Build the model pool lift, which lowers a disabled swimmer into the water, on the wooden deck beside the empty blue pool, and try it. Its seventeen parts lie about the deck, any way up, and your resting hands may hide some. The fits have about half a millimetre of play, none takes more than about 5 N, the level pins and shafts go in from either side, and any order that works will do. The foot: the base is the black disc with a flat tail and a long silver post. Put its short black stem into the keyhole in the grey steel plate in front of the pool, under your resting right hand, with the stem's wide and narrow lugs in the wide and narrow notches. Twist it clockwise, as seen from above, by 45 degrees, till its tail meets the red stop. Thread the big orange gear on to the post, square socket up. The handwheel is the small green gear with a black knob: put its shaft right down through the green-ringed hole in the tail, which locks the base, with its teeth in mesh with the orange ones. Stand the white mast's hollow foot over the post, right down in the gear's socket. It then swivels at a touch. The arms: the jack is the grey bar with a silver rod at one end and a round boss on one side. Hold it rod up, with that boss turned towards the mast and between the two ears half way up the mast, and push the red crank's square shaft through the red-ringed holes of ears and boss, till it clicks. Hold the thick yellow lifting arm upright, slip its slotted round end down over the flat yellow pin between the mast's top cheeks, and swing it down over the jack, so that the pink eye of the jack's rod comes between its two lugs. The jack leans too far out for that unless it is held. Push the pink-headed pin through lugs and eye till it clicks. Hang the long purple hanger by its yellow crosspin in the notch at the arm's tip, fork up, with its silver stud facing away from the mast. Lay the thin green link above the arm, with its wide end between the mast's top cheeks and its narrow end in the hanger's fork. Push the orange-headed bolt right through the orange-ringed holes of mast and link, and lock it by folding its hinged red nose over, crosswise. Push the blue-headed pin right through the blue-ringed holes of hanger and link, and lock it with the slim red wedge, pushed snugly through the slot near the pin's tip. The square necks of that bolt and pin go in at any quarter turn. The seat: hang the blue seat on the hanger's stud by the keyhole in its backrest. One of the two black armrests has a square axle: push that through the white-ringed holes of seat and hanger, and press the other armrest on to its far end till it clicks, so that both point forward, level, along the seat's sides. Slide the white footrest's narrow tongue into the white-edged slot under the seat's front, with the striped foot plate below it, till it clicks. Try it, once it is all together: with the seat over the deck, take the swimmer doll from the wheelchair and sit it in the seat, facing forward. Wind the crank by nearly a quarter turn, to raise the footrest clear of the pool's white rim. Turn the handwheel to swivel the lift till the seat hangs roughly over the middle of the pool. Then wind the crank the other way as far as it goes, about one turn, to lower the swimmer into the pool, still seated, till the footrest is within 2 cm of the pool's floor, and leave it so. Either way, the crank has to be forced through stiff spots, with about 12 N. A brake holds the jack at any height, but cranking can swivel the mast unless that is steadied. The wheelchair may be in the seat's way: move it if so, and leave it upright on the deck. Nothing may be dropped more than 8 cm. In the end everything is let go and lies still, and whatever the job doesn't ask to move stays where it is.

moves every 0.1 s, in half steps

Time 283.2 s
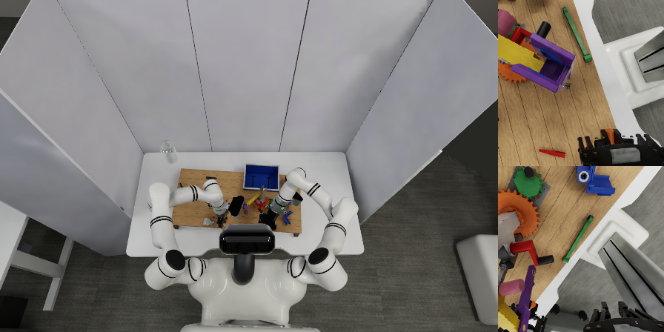C561 R518822343461582458558486420021e586755340 L475845363510599495465499406013e423742346

L484492515501534499490e494502497
L482492516500534500490e497504497
L483494514500534500490
L485496511499536499490
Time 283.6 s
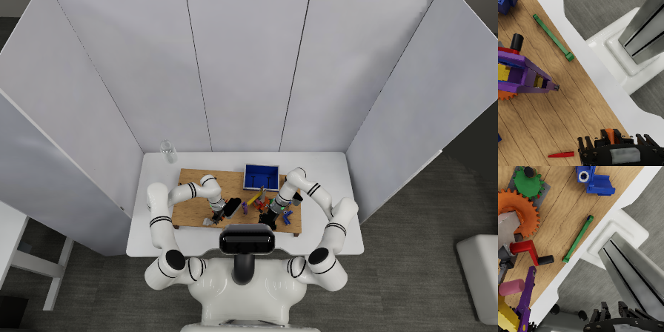C561 R518822343461582458558486420021e586755340 L471844365509599493441499419013e422742345

L484496512500536500490
L484494515500534500490
L485496514500536500490
L485498514501534499490
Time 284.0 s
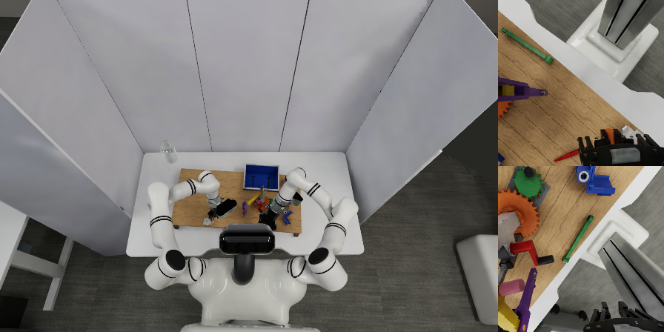C561 R518822343461582458558486420021e586755340 L467844368506599491421499439013e423742346

L488498511501536499490
L485498514500536500490
L484500515500536500490
L487500512499536499490
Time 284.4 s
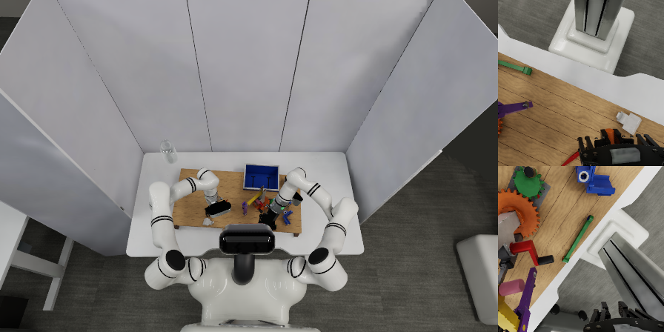C561 R518822343461582458558486420021e586755340 L464844370503599489407499463013e424742346

L487502512500536500490
L487502512500534500490
L485504514500536500490
L483504514500536500490
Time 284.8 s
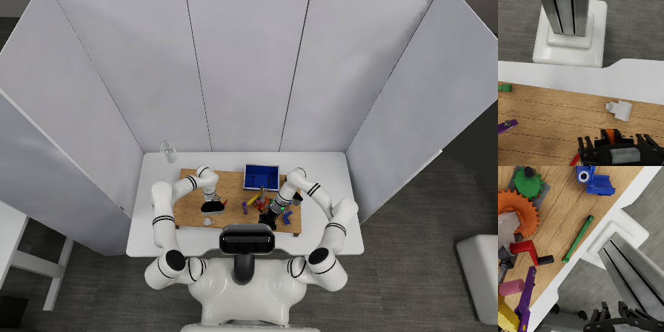C561 R518822343461582458558486420021e586755340 L460845372500599488400499490013e426742347

L485506511501536499490
L485506511501536499490
L483506514500536500490
L483506514500534500490
